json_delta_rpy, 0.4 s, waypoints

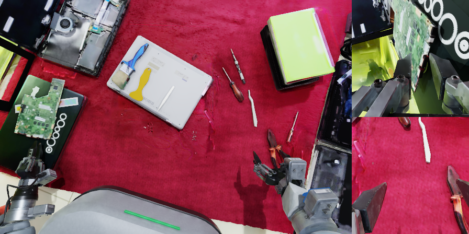R 310 -284 155, 57 17 -80, 33 -94 3, 80. L 106 473 65, 85 38 -37, -34 -15 -93, 20. Camera 271 2 758, 11 3 -99, 28 -96 0

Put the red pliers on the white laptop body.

{"right": {"position": {"x": 7.8, "y": -31.3, "z": -31.5}, "rotation": {"roll": -3.2, "pitch": 8.0, "yaw": 4.6}}, "left": {"position": {"x": 6.0, "y": 6.4, "z": 54.7}, "rotation": {"roll": 0.0, "pitch": 0.0, "yaw": 0.7}, "grip": 0.21}}
